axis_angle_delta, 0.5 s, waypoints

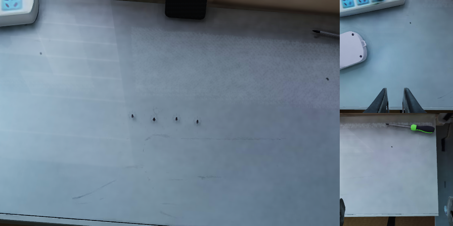R 272 -273 318, 46 1 -89, 1 -100 -1, 98. L 272 277 242, 41 1 -91, 3 -100 0, 17. Camera 2 0 718, 41 1 -91, 8 -100 3

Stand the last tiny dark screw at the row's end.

right position: 0.0 0.0 0.0
left position: 0.3 0.1 1.7; rotation: -0.03 -0.93 -0.36 3.6; gripper: 1.8
